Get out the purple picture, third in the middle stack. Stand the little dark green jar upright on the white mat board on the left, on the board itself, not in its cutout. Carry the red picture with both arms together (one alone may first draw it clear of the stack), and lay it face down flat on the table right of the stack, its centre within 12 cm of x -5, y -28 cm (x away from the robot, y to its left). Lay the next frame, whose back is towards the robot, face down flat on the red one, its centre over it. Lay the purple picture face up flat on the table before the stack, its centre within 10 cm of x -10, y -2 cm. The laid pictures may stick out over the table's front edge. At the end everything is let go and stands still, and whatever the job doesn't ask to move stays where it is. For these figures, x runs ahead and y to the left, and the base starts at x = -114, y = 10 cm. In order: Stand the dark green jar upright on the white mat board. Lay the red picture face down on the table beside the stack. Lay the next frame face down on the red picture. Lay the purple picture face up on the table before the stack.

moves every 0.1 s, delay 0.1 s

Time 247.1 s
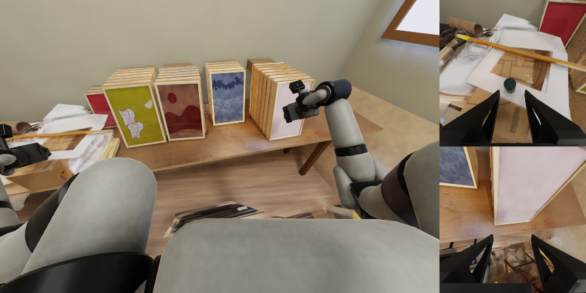C546 R580585385513572569596473510072e590579286 L323603344460556573588500548046e413570259

R475496505501490501500 L515479495498505501500
R483495505501490500500 L518483504497508501500
R481498505501488501500e508490500 L526484511495511501500
R481499504500489501500e506491501 L526484511495511501500
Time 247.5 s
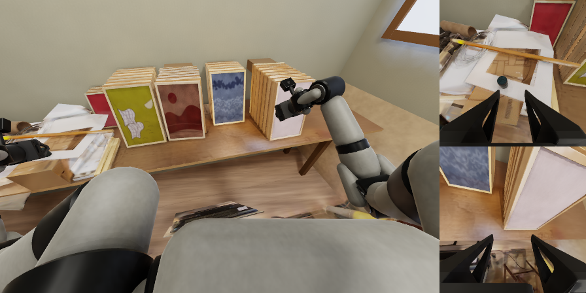C546 R569584388499571570593475527072e593575287 L332596344469560574593503537046e412570253

R484497505501490500500 L524483514495512502500
R479499505500487501500 L527487518494514502500
R486496505500489500500 L524490516495512502500
R488498504500489500500 L526492517495512503500
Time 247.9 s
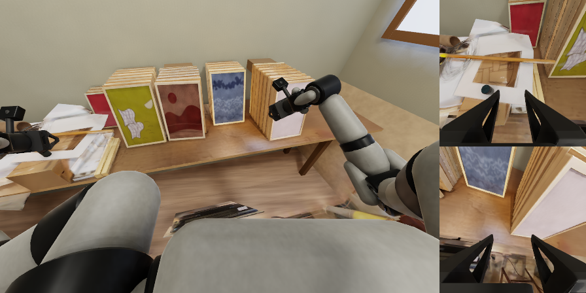C546 R563584390488570570588475540072e597570287 L341589351479563575598508520046e410566252

R485500504500487500500 L528494518494513503500
R489500504500490500500 L526495517495513503500
R490498505500490500500 L524491518496513504500
R487498505500488500500 L527490520496514505500
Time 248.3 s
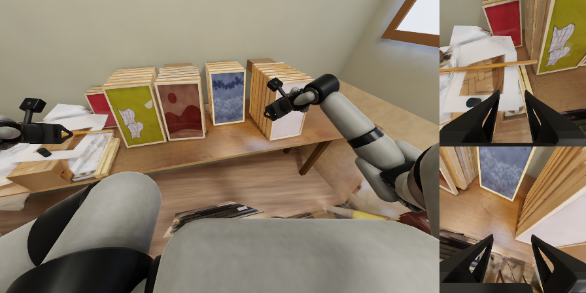C546 R556585392476570567581477554072e600563288 L351588357490567573599511504046e408562253

R489498503500490499500 L525492518496512504500
R490497503500490499500 L524487518497512505500
R487497503500488500500 L528486520497514506500
R490498503500490499500 L527487518498513505500
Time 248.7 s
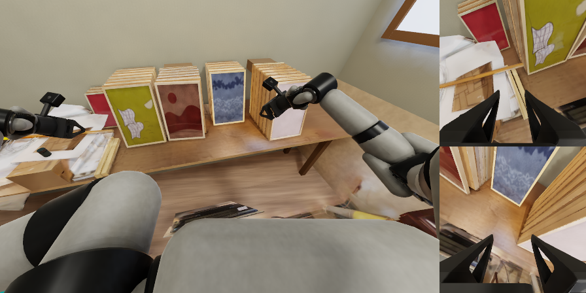C546 R550585393465571562571477566072e601557288 L362586364499571570598516485046e407557254

R490497503500490499500 L526487516498513506496
R486497502499487499500 L529488517498514507500
R489497502499489499500 L527490515498513506500
R489495502500490499500 L526487515499513506500
